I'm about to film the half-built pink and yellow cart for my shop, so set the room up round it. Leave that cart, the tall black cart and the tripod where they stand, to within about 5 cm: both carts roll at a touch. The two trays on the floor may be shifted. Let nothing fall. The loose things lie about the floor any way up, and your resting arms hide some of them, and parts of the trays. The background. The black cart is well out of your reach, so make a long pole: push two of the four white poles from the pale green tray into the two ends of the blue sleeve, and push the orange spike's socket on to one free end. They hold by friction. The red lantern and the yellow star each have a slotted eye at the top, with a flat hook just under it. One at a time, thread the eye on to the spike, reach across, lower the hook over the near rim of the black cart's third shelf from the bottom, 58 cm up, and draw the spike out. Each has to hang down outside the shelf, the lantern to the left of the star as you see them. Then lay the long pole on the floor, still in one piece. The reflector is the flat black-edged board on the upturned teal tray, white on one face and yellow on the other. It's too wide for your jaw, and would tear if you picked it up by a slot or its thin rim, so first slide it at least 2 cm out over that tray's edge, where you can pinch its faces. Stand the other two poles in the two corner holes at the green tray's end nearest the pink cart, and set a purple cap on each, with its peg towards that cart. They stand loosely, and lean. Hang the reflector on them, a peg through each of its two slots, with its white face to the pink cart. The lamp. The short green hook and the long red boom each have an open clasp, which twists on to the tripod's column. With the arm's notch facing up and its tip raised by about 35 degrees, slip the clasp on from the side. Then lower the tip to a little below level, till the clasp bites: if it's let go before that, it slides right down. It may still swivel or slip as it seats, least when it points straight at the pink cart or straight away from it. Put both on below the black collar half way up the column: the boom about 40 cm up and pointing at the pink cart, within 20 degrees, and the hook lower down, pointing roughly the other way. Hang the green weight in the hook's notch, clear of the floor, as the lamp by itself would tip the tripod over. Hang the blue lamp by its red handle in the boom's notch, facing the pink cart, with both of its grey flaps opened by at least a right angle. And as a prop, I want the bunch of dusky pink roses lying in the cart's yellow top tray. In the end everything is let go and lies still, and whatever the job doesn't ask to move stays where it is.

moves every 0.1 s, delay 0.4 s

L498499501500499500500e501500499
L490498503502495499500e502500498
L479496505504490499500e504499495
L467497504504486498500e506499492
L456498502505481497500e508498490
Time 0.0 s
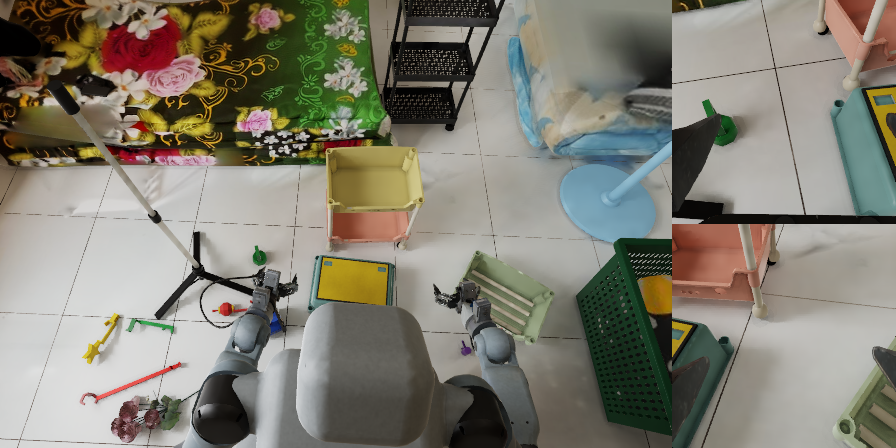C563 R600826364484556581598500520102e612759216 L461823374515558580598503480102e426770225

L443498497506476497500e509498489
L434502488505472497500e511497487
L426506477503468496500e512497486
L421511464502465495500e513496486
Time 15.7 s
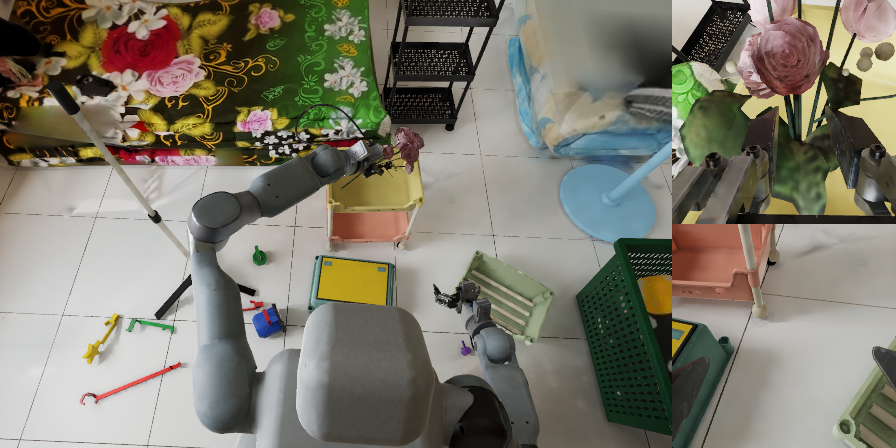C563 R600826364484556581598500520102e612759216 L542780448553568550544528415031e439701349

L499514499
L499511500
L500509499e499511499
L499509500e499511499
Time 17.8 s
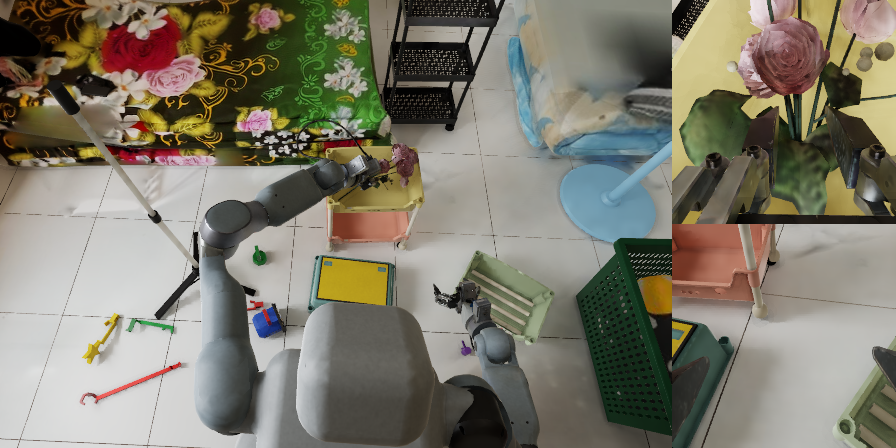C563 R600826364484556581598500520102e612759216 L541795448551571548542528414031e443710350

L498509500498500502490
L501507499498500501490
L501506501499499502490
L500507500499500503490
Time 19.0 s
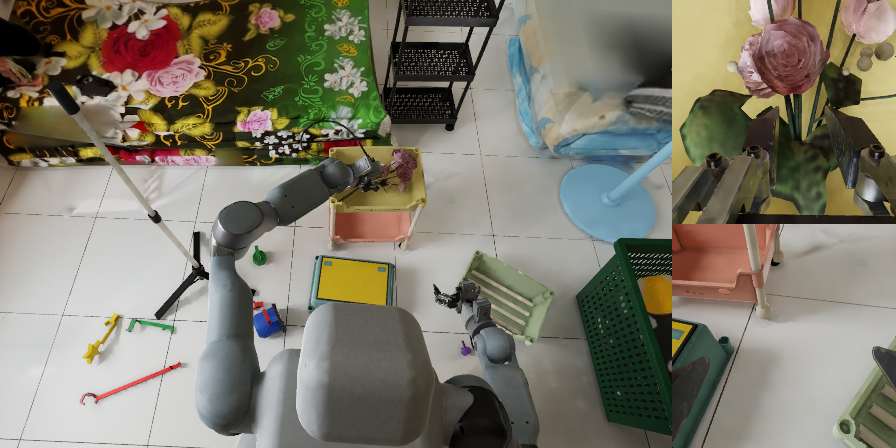C563 R600826364484556581598500520102e612759216 L541801448546576545541527413030e448712350

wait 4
L500500499499500500531
L500500499499500500531
L500500500500499500527
L500499501500499500509
hold
hold
hold
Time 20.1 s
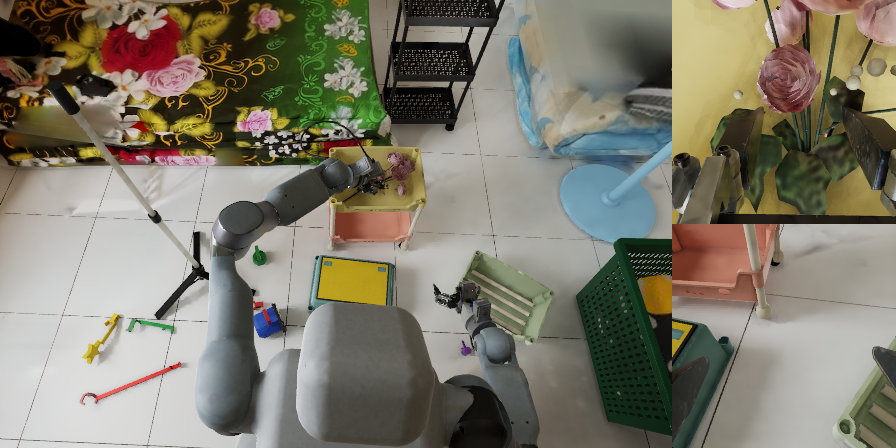C563 R600826364484556581598500520102e612759216 L541802448546576545541527413059e448712350

hold
L492485492
L484470485
L482458484
L487456482
L488458480
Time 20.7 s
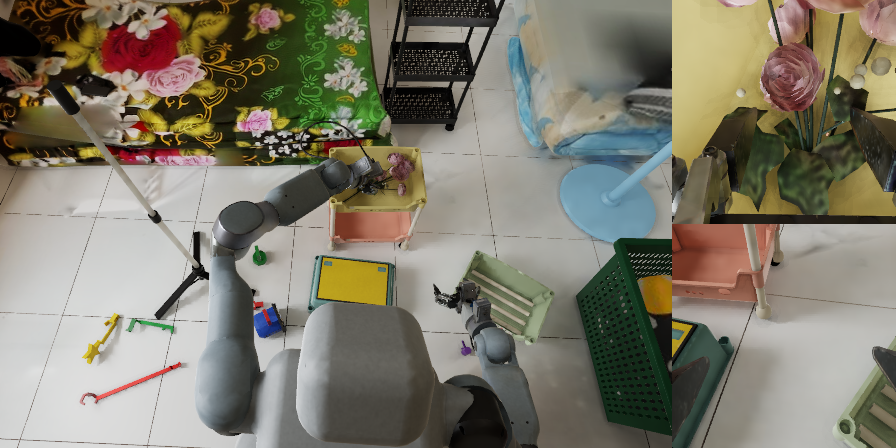C563 R600826364484556581598500520102e612759216 L540801446546577544541526413060e445710350

L486458482
L493473489
L501488496e496489498
L502499498e501494500
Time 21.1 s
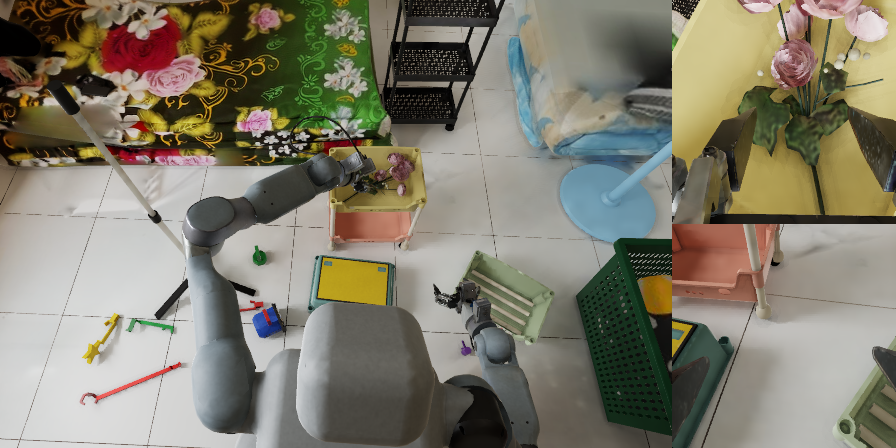C563 R600826364484556581598500520102e612759216 L532785440545577545541526413060e433702348

hold
hold
hold
L497500498501494495469
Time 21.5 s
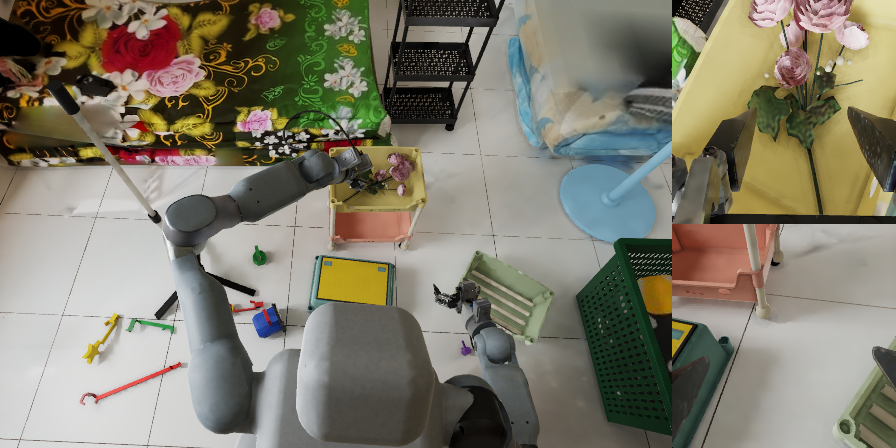C563 R600826364484556581598500520102e612759216 L530779438546577545541526413060e428697346

L495499497501488490469
L494501490500486488478
L496498488500486487494e479514489
L496496485501487487500e478511488
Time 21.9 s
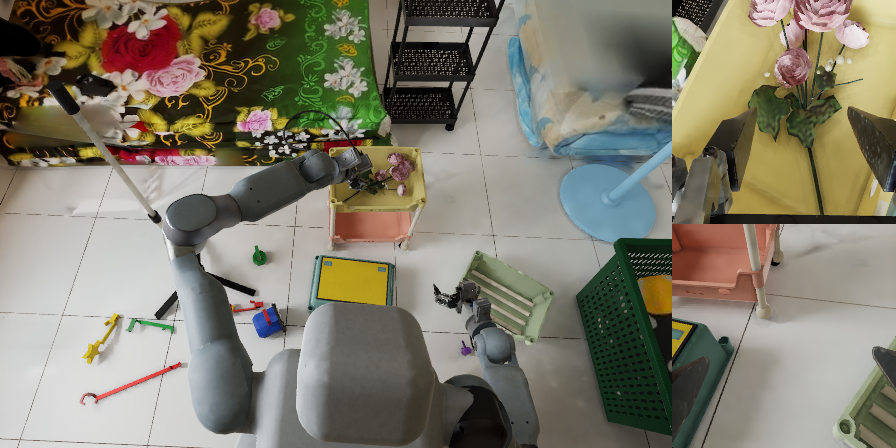C563 R600826364484556581598500520102e612759216 L529778439546575548545527415052e426698345

L493496485501489489500
L496499485500493492500
L498497489501495494500
L498496491501495495500
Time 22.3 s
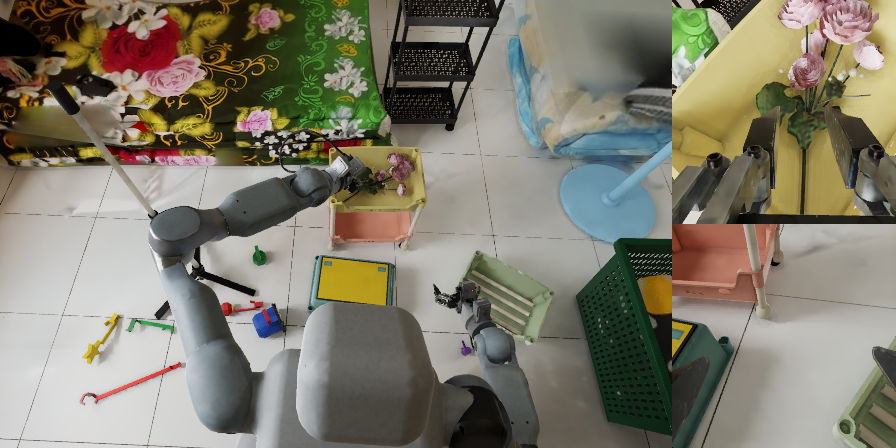C563 R600826364484556581598500520102e612759216 L525777435547565560568517428030e417704341

L497498491500496495500
L498497492500497495500
L497497493500496496500
L497497493500496496500
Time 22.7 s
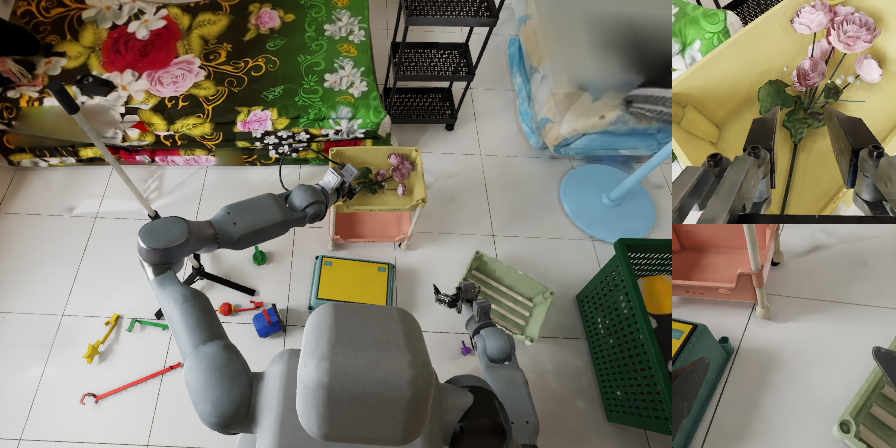C563 R600826364484556581598500520102e612759216 L523777431547560564574512434030e412707338

L499497494500497496500
L499499497
hold
hold
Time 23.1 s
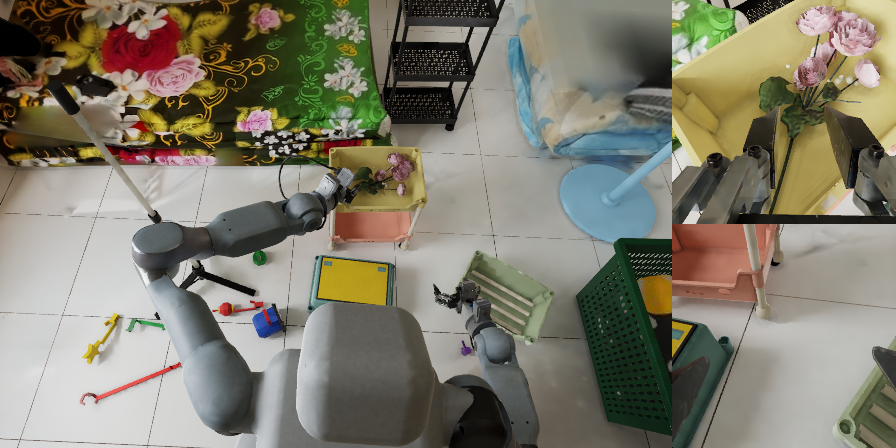C563 R600826364484556581598500520102e612759216 L522776429547557567578508438030e410709336

hold
hold
hold
hold
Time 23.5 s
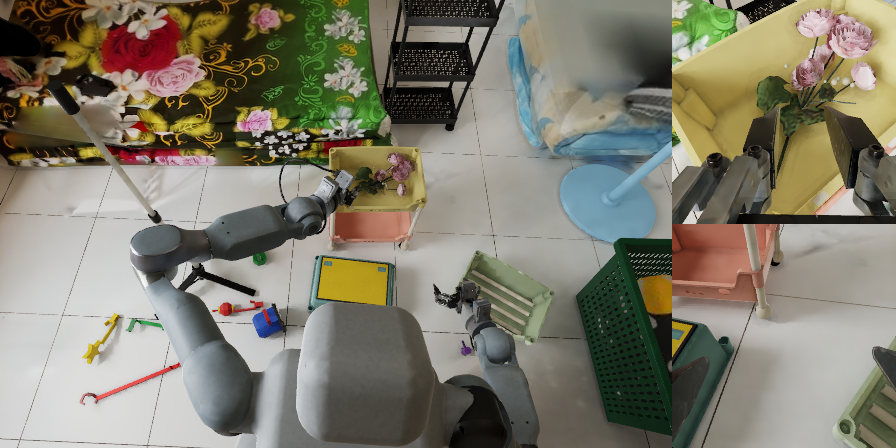C563 R600826364484556581598500520102e612759216 L521775428547555569580506441030e407712333

L493497489501495494500
L486493479502489489500
L482498468500487487500
L484499465500488486500
L480503467499488488500
L478507469498488490500
L484505478499491493500e490515484
L483509480498492495500e491515485
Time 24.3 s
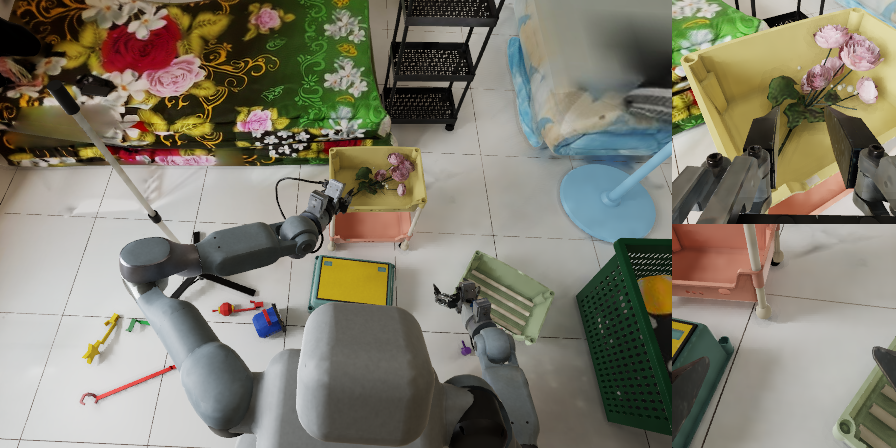C563 R600826364484556581598500520102e612759216 L513773417542546578590491457030e401717327

L477512481498490494500
L478512483498491495500
L479516484497491497500
L475519486497490497500
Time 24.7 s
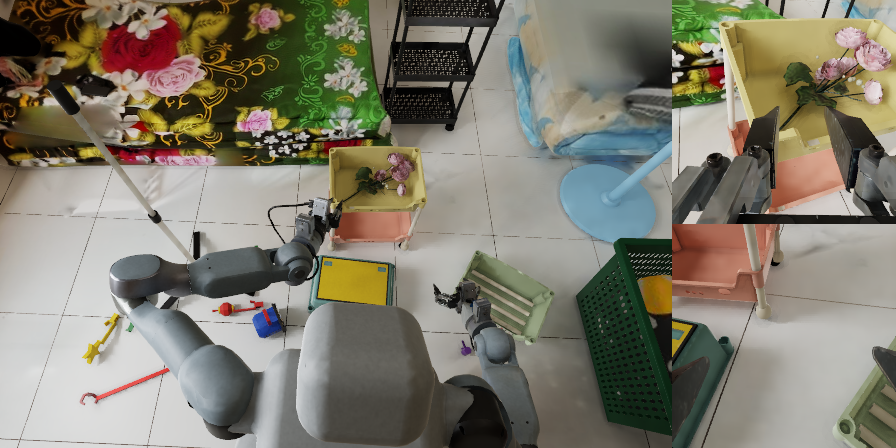C563 R600826364484556581598500520102e612759216 L505776410535544583594482470030e396721321

L478519488497492498500
L477521489497492500500
L475522491497491500500
L477522491497492500500e497511490
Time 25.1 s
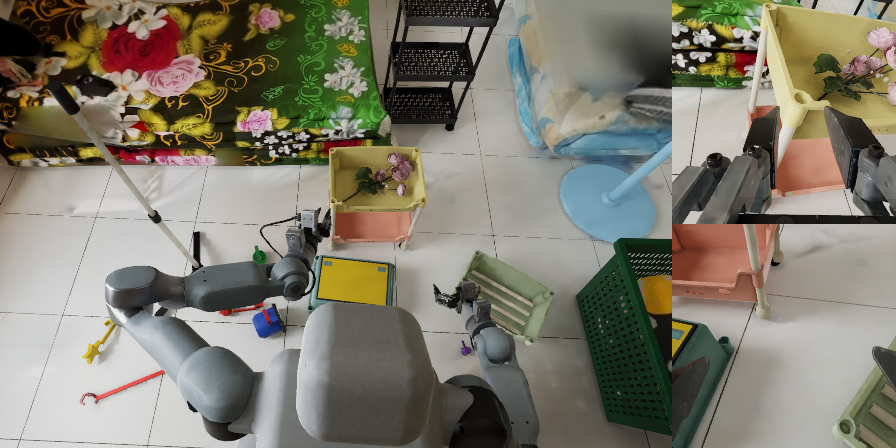C563 R600826364484556581598500520102e612759216 L495781404525544586596475485030e393725316

L476522493497492500500e497511490
L473523495497491500500
L476521497497492501500
L476522496498493501500
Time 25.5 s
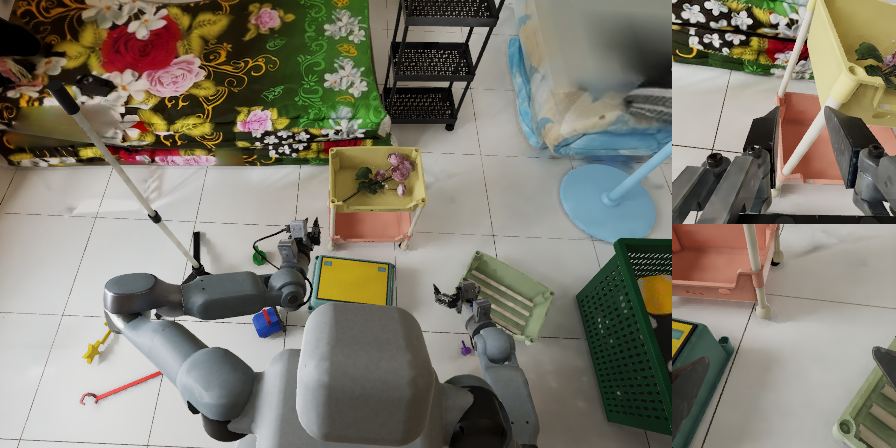C563 R600826364484556581598500520102e612759216 L485790399514548587596474499030e392728313

L473524496497492501500
L474523495497493502500
L475522496498493502500
L473525495497492501500e499512489
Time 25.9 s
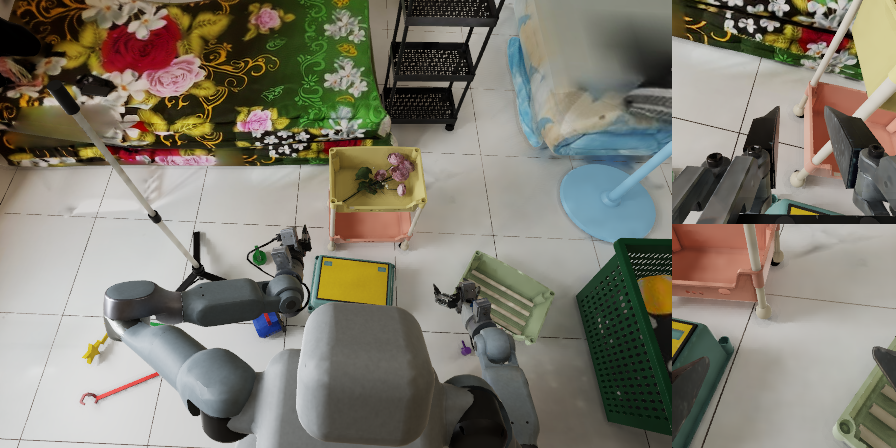C563 R600826364484556581598500520102e612759216 L475798397504551586596474511030e391730310

L475524495497493501500e499512488
L475522496498493501500
L473523497498493502500
L475521497498494502500
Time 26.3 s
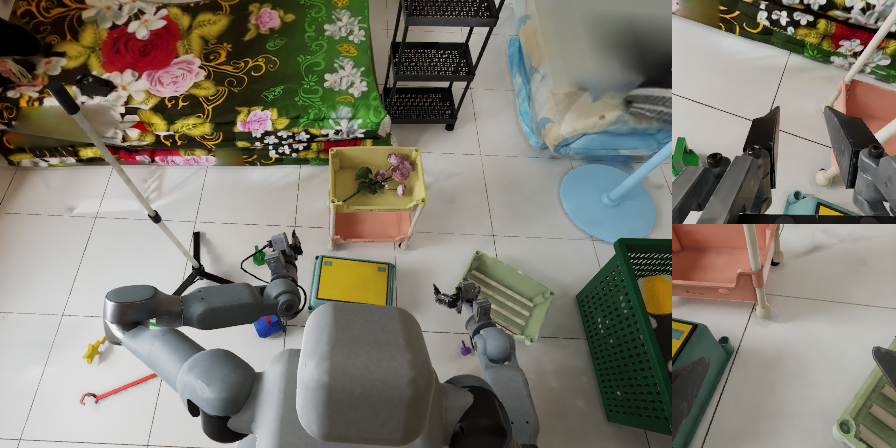C563 R600826364484556581598500520102e612759216 L465807394495555584595476522030e391733307

L474521496498493501500e498510488
L472524495498493501500e498512485
L473522495498494501500
L473521495499494501500
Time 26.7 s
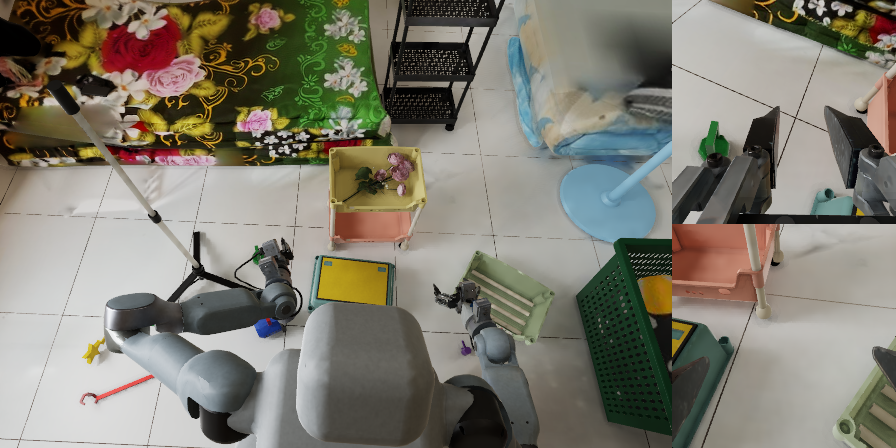C563 R600826364484556581598500520102e612759216 L457814393488556582593477530030e390736304

L472521494499494500500
L475521494498495500500e497508485
L473519493498495499500e496508482
L471519492499494498500
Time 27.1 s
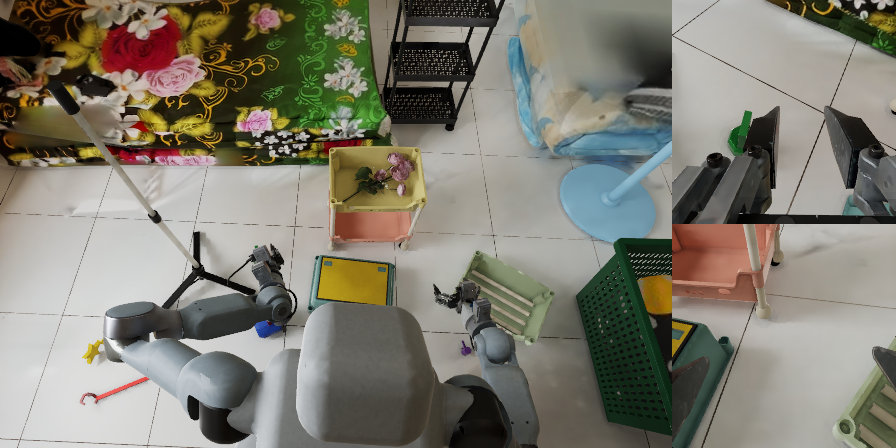C563 R600826364484556581598500520102e612759216 L447822391480558579590478539030e390739299

L472518492499494499500
L474517491499496499500
L472517489499496497500e492501478
L471515489499496498500e493502476
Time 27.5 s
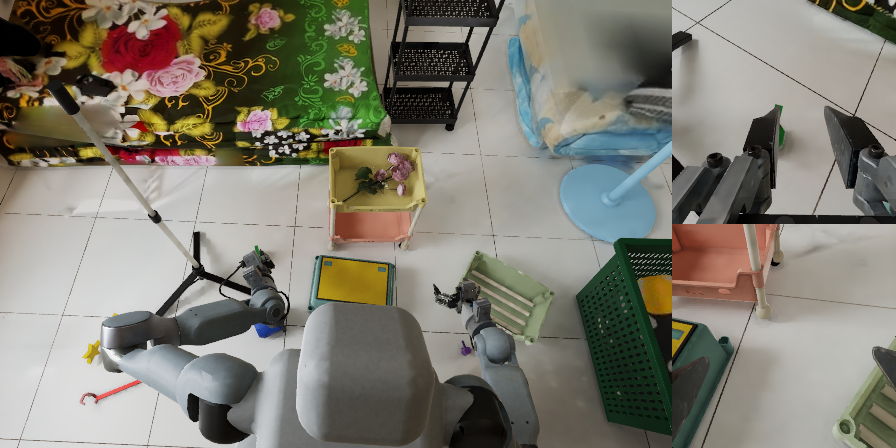C563 R600826364484556581598500520102e612759216 L437830387475561576586478546030e388740294

L471515487499496497500
L471515486500496495500
L472513486499496497500
L472513485499497497500e493495479
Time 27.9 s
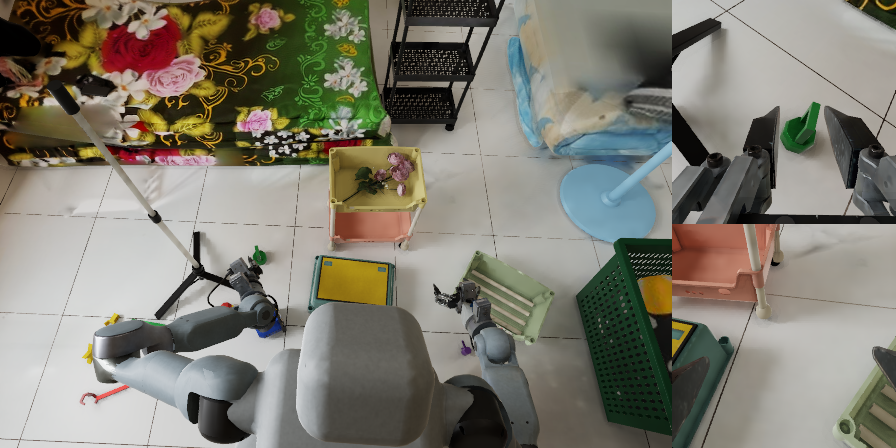C563 R600826364484556581598500520102e612759216 L426837382473563573582475552030e385739288

L472512485499497495500e492494475
L470512483498496496500
L471509484498496496500
L471509483498496494500
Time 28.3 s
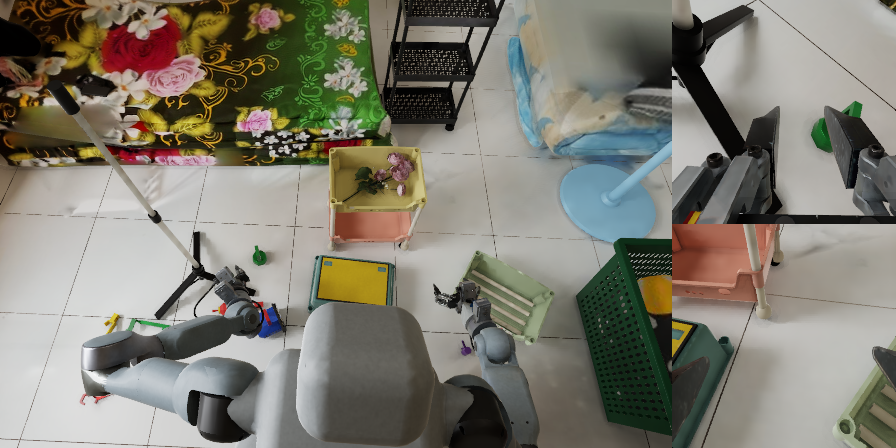C563 R600826364484556581598500520102e612759216 L418841378474565572578470555030e382737282

L472508484498497495500
L472508484497497496500e494489484
L471509483497496496500e494489484
L471508484497495496500
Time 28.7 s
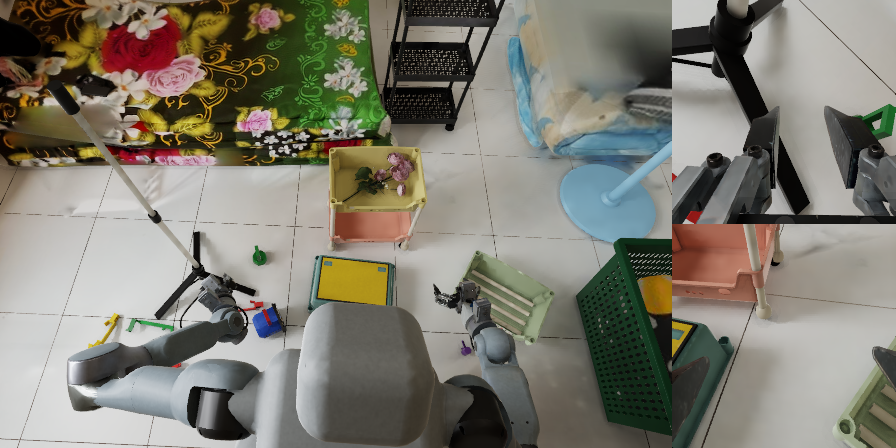C563 R600826364484556581598500520102e612759216 L406846370475569568572466561030e379733275

L471508484496495497500
L470508484495494497500
L472508485495495498500
L472508486495494498500e498494493
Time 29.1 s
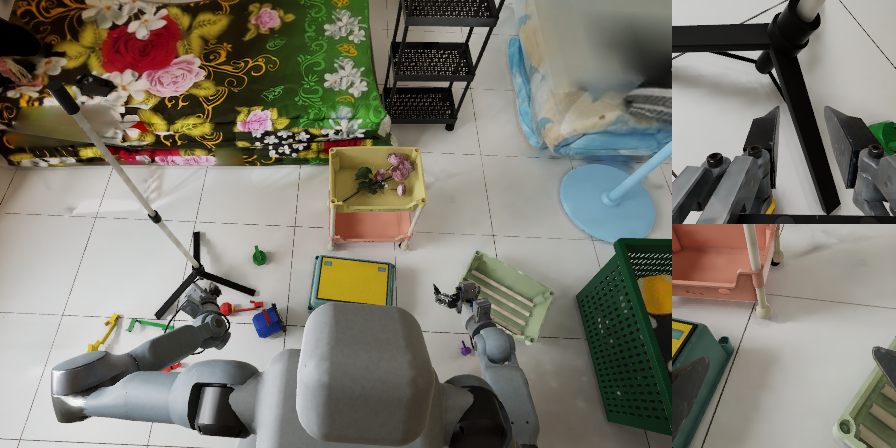C563 R600826364484556581598500520102e612759216 L396850363476574563566464566030e376727270

L469510485494493498500e499496493
L470509487495493499500
L469509487494492500500
L468512485492491500500
